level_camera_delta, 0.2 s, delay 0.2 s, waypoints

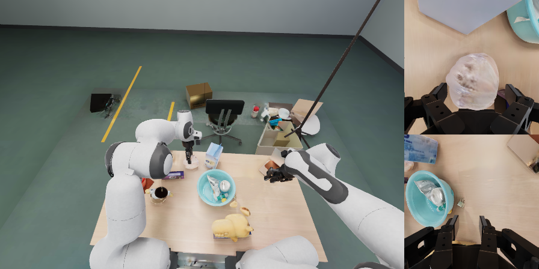R 364 839 386, -42 91 6, 90 42 -13, 32. L -56 990 592, 10 92 -38, -5 -38 -93, 85. Camera 1064, 2 78 63, 100 -2 0

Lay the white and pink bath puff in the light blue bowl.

R500500500500501501501 L506529495499504497501
